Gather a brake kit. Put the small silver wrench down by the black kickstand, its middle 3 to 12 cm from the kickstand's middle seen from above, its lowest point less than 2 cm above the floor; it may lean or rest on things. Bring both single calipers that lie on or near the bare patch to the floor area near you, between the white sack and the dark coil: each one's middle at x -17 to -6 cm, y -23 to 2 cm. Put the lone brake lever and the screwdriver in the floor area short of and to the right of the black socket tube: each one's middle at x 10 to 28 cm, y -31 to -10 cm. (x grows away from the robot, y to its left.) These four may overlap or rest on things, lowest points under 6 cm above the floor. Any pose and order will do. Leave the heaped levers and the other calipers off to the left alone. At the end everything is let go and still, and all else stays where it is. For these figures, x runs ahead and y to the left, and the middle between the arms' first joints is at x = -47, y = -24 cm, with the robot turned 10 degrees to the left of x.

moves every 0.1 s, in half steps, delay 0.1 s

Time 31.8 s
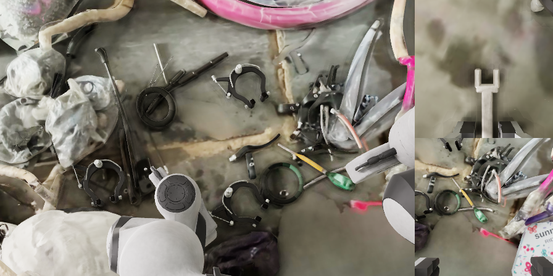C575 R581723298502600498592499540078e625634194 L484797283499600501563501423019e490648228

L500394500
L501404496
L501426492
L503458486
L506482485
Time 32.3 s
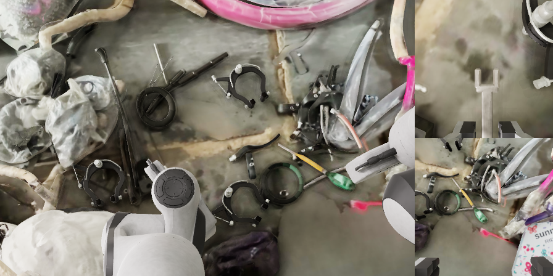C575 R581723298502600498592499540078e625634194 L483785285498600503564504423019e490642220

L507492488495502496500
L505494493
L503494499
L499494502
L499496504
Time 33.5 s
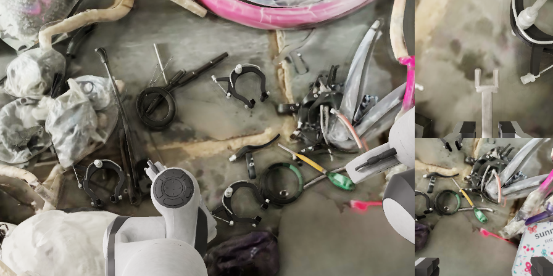C575 R581723298502600498592499540078e625634194 L483783283499600501562501421019e491640218

L471502573500518500500
L469514584501522498500
L466520598499526497500
L473524580499520497500
L471532583499522497500
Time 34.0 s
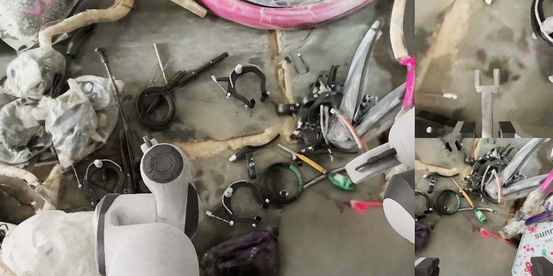C575 R581723298502600498592499540078e625634194 L478780295499600502551502414019e488642220

L470536587499524497500
L464538597498528499500
L468534580500520500500
L468542582500522500500
L470548576499522502500
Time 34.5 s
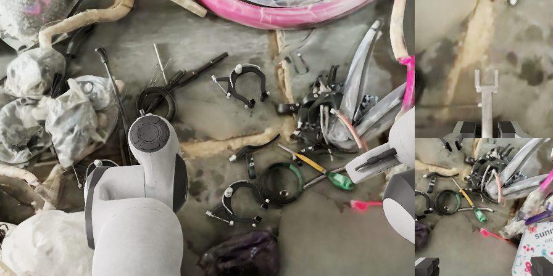C575 R581723298502600498592499540078e625634194 L474782308500600502539501408019e484649226

L469550574499522502500
L473546563499518502500
L478550549499516502500
L483552538499514502500
L486552529499512502500
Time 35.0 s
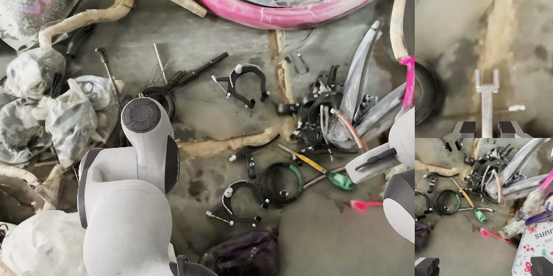C575 R581723298502600498592499540078e625634194 L470786317501600502530501405019e480655232

L488550525499510504500
L489546523499508504500
L488538519499506504500
L490536515499506504500
L490538513
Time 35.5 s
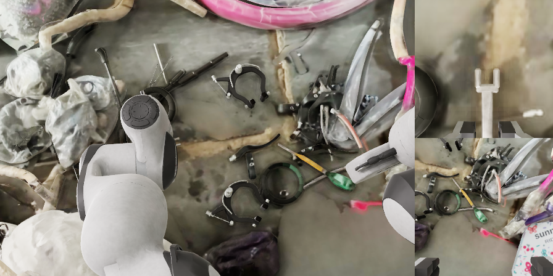C575 R581723298502600498592499540078e625634194 L469791319502600501526501403019e478660235

L491540512
L492538510
L490534509
L490528509
L489524511
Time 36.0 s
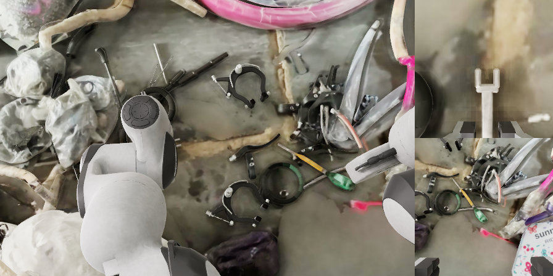C575 R581723298502600498592499540078e625634194 L469793319502600501525500403019e477662236

L489522511
L490522509
L493520508
L495516507
L498510506
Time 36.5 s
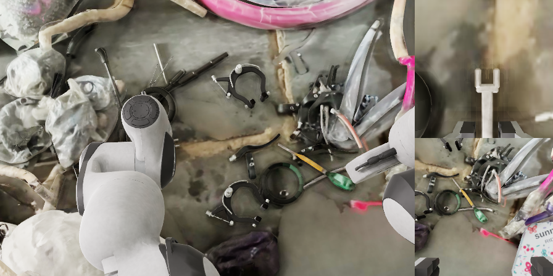C575 R581723298502600498592499540078e625634194 L468795320501600500523500403019e477663237

L500502504
L503498503
L504496501
L502496501
L501496498
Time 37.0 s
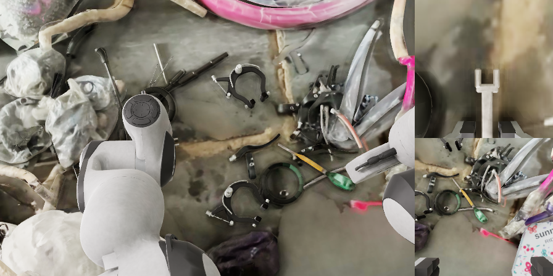C575 R581723298502600498592499540078e625634194 L468797321500600500524500403019e477665238

L499496497
L500496496
L500496496
L501496496
L501496496
L501496496
L501496496
L501496496
L501496496
L502498494
L502498494
L501500496
hold
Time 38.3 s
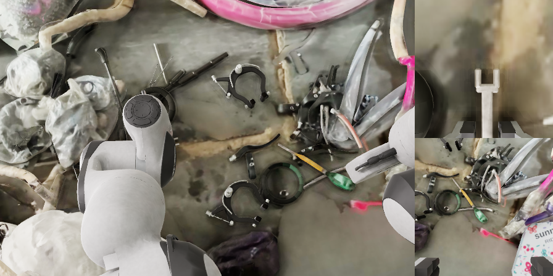C575 R581723298502600498592499540078e625634194 L468796321500600501524501403019e477664238

hold
hold
hold
L500500500500500500520
L500500500500500500520
L500500500500500500514
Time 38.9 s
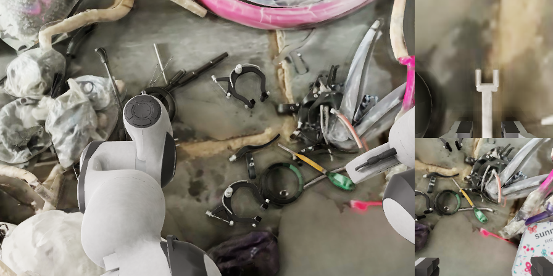C575 R581723298502600498592499540078e625634194 L468796321500600501524501403032e477664238

hold
hold
hold
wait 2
R482514519 L498472499500496500505
R465528540 L497442497500494500505
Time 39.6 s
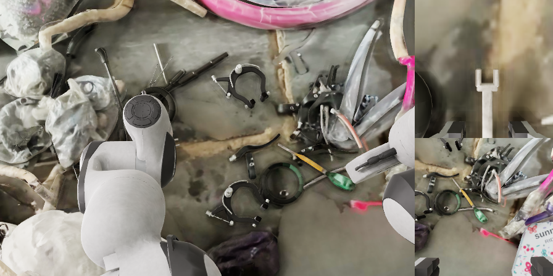C575 R581723298502600498592499540078e625634194 L468796321500600501524501403037e477663238

R459532544 L498436495500494500500
R445542558500500500494 L495420485499488497510
R435546567500502500494 L494412472497484497510
R425550576 L492406465496480494506
R436542565 L494422465495482496500
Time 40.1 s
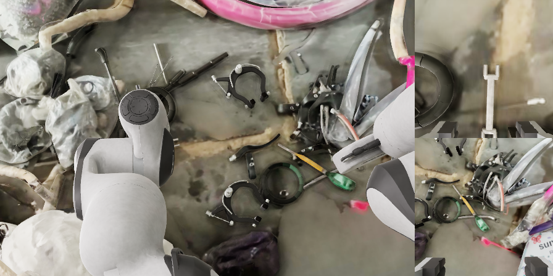C575 R576728304502600500591498541069e621630204 L466784321498600503529503404049e479657233

R432544568 L491424458495482496508
R431546572 L489424453496480494508
R427550576 L485420445496478494506
R436544565 L487434452496482494500
R432548568499502504494 L485432447495482496509
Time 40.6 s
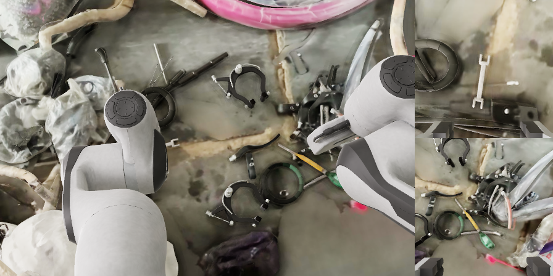C575 R567735314503600500591498541071e613628220 L463771315498600503539503408056e482647224

R431548572499502504494 L484432442496482494509
R425552576 L480430436496480494506
R436544565499502502506 L485440447498484495500
R432548568 L482440441498484495508
R431550572 L481440439498484495508
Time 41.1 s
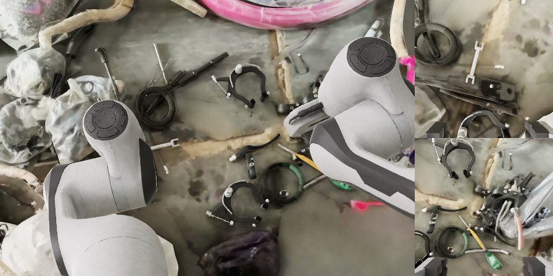C575 R558742324502600499591498541064e605629235 L457759306498600502549503413065e486640214

R426552578 L478436431496482494506
R437546567 L482446443498486495500
R436550569502502501495 L480444441498486495507
R435552573502502501495 L479444438498486495507
R428554579 L474442430498486495505
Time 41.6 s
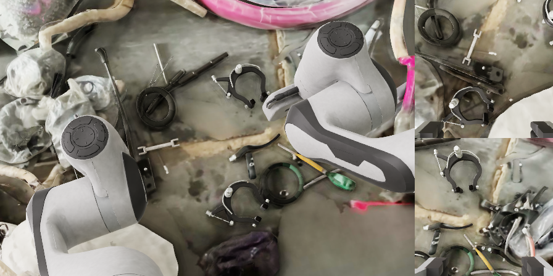C575 R548749333501600498591500541058e598633249 L452750296498600501559502419075e491634204

R439548568504500501505 L478452442498490495500
R435552571 L475450438500488494500
R435554573 L476448437500488494500
R430556580 L471444431500486494500
R438548570 L478452442500490496500
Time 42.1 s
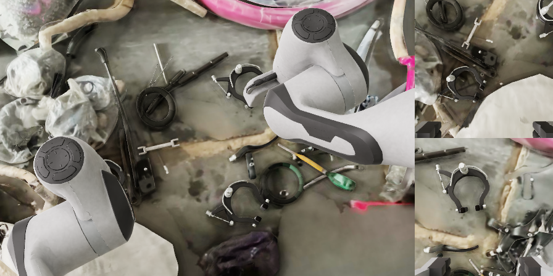C575 R539756343500600498591500541058e592640260 L445741285498600501567502426077e496630195

R435550571 L477448439500490496500
R435552573 L477446439500488494500
R431554578 L474444434500486494500
R440548569 L479452444500490494500
R445548564 L481454450500490494500
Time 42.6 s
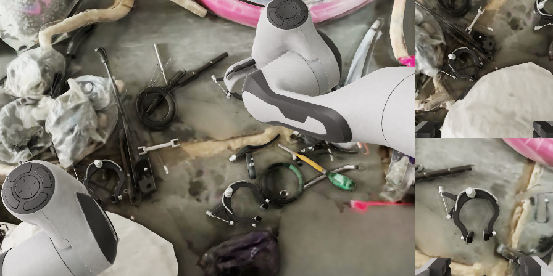C575 R530763353499600500591501541058e585648270 L439733274497600500575502433077e502628187

R452542556 L488458459500492494500
R456536551 L491462464500494494500
R460532547 L493466469500494494500
R466528542 L495470474501496492500
R473522535 L498476482501498492500
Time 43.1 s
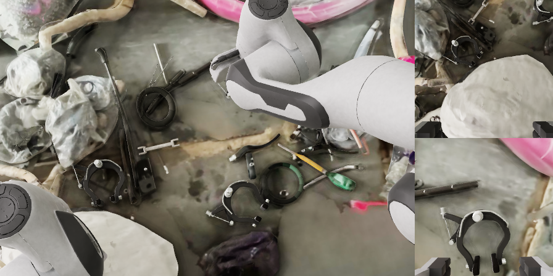C575 R523769361499600500591501541058e581657277 L434726266497600499579502439077e506628182

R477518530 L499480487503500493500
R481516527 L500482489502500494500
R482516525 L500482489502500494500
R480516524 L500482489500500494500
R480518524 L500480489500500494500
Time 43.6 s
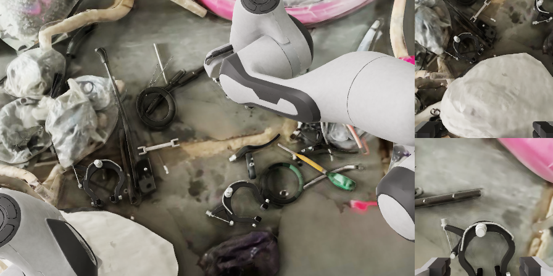C575 R520771364499600500591501541058e579661279 L433723263497600499581502441077e508628180

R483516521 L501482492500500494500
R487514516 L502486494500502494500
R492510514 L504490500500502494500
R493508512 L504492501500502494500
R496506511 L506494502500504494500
